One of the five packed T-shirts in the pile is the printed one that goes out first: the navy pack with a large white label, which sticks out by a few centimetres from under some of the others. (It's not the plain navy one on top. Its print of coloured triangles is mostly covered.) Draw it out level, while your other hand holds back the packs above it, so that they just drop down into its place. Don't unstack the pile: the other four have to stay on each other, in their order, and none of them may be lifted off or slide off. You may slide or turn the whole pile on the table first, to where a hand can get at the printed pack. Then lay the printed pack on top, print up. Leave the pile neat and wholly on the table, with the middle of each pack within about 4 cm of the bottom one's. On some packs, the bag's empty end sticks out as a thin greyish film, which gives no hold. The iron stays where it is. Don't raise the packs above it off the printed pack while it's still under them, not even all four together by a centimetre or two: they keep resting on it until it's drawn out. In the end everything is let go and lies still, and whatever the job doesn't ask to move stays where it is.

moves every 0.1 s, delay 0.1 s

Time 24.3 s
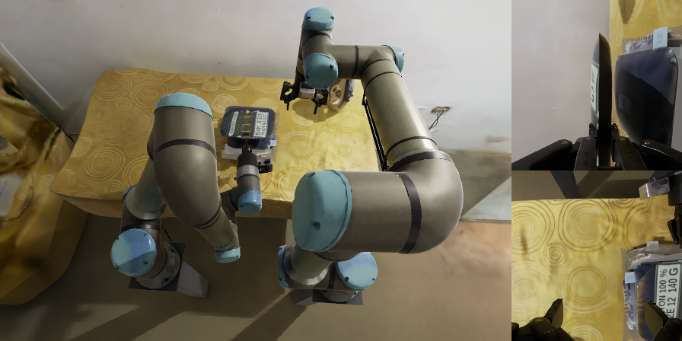C560 R540676404500600499401500514087 L492709404493520598499598480016

L500507510
L500510508
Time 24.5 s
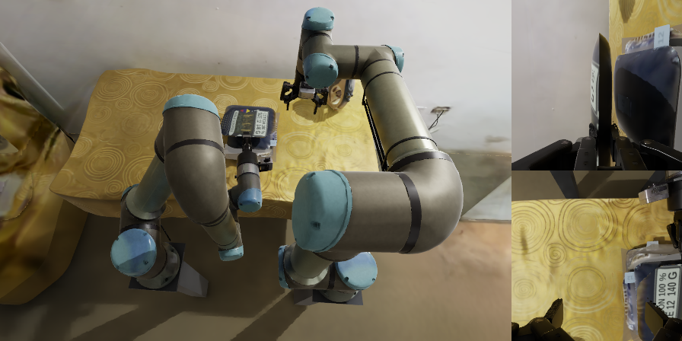C560 R540676404500600499401500514087 L492710406493520598499598480016

L500511505
L500511504
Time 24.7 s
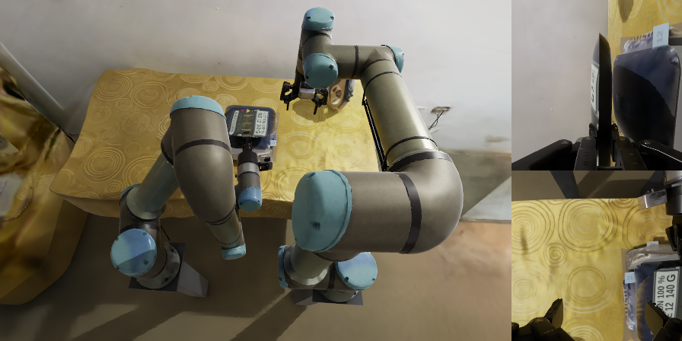C560 R540676404500600499401500514087 L492712408493520598499598480016

L500509503
L499508500501499500519
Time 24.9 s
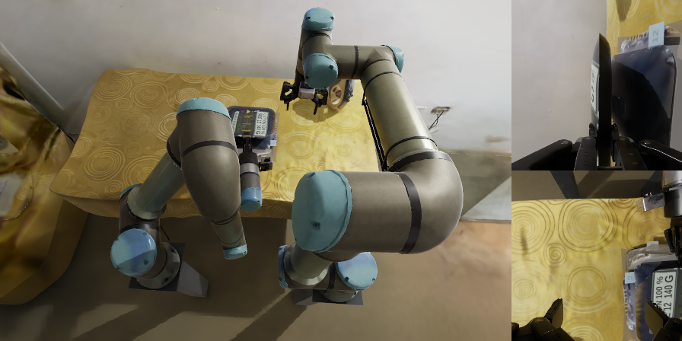C560 R540676404500600499401500514087 L492714408493520598499598480016

L499508498501499500519
L500506498501500500519
